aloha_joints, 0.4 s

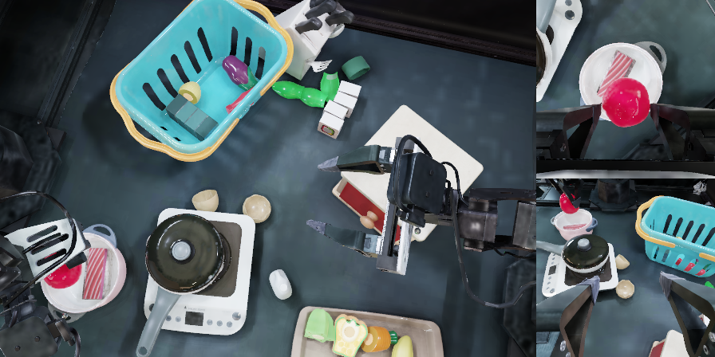R joints -11 -19 51 -42 -14 35, 37 -56 202, 0 93 -38, 100 2 5, 62. L joints -30 -16 41 -1 66 18, -118 265 112, 0 1 -100, -66 75 1, 51. Camera -102 -25 706, 27 7 -96, 24 -97 0
[-0.520, -0.287, 0.707, -0.011, 1.155, 0.317, 0.82, -0.185, -0.337, 0.889, -0.734, -0.248, 0.603, 1.00]

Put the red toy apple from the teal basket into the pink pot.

[-0.514, -0.261, 0.733, -0.012, 1.108, 0.324, 0.16, -0.185, -0.337, 0.889, -0.734, -0.248, 0.603, 1.00]
